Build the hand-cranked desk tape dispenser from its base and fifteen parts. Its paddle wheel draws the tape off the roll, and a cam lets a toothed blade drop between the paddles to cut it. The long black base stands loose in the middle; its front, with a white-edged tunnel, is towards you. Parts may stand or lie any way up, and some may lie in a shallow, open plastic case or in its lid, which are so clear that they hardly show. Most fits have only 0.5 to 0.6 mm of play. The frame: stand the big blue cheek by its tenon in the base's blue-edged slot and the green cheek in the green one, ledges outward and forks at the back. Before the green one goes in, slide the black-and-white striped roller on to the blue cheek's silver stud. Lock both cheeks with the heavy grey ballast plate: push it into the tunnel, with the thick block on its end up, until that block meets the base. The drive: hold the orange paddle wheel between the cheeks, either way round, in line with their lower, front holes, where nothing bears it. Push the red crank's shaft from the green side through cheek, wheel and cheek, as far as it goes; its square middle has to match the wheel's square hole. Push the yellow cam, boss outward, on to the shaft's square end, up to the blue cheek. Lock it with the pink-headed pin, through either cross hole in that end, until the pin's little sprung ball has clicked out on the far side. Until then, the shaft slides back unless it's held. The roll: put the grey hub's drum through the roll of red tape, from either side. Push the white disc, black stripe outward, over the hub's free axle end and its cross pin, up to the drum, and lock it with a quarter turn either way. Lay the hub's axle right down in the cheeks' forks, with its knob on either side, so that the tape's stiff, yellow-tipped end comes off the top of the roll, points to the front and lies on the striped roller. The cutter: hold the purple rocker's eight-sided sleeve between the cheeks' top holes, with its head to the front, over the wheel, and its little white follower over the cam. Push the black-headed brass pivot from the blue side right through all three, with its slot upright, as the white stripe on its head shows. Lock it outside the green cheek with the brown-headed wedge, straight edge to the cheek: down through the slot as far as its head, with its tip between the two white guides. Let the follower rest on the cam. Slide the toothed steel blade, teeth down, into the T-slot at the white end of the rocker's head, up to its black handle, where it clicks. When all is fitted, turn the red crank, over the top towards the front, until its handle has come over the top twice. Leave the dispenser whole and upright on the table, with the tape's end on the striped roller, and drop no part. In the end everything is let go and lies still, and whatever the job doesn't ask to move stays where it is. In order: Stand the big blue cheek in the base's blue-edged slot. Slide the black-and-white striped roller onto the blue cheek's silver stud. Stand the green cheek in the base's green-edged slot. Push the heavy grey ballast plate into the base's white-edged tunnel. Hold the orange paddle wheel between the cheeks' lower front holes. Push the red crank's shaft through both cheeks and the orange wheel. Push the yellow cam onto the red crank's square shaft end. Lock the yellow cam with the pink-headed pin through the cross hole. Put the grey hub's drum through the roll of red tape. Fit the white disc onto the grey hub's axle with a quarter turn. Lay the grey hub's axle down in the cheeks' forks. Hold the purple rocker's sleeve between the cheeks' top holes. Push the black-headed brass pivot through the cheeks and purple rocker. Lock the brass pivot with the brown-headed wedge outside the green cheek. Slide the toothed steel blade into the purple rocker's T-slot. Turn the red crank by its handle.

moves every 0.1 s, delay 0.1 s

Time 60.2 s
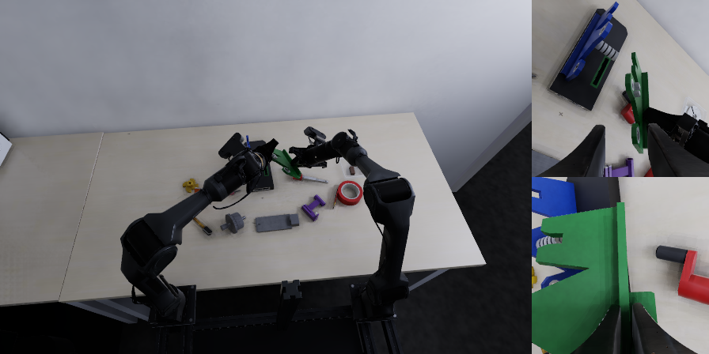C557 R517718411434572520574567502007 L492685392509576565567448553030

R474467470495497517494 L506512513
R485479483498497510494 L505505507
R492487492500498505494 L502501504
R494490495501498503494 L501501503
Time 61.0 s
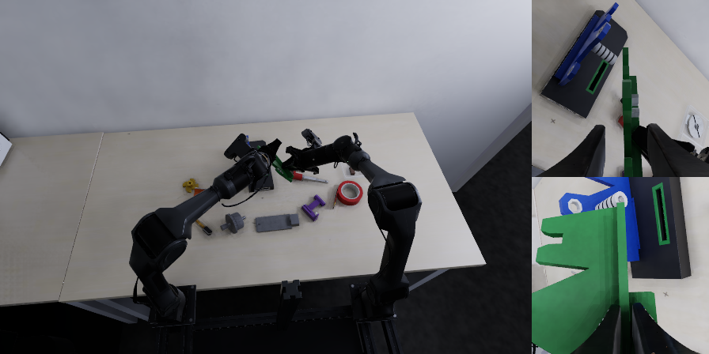C557 R512711404424563515564577500007 L494688394508575565567447552030

R498497498
hold
hold
hold
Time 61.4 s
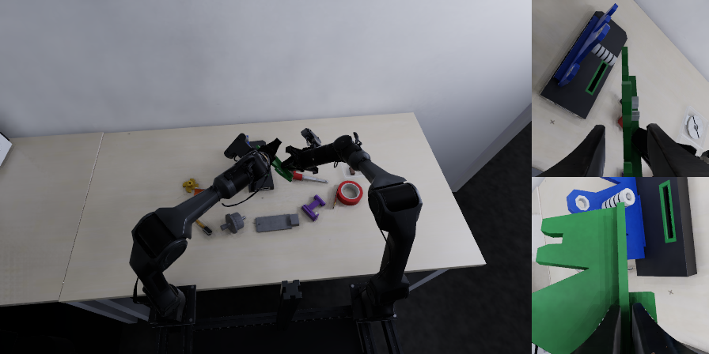C557 R511710404423562515563578500007 L494688395508575566567447552030

hold
L500503504
L500506508501500499500
L500506508
L500507507
L500509505
L500510505
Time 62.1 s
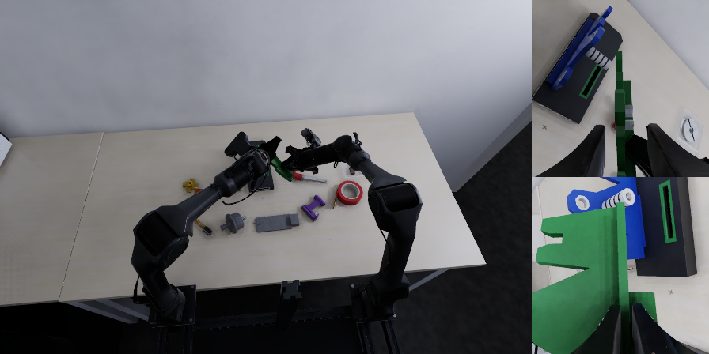C557 R511710404423562515563578500007 L494689398509574567566445551030

L500511504
L499510504
L499509504
L499507503
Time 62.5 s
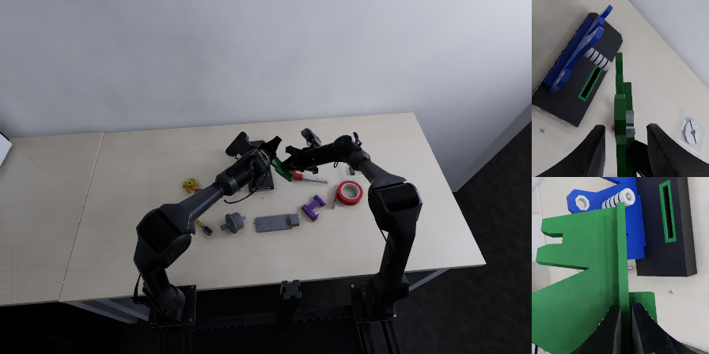C557 R511710404423562515563578500007 L495691400509574567566445551030

L499506501
L499505499
L499503499
L499503499
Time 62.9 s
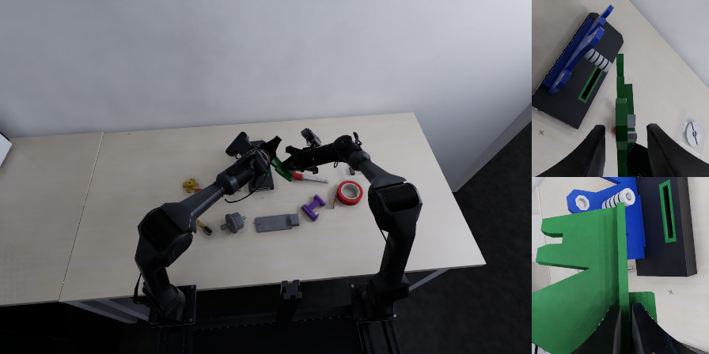C557 R511710404423562515563578500007 L494692400509574567566445552030

L499503498
L499503498
L499502499
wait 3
L500500500500500500470
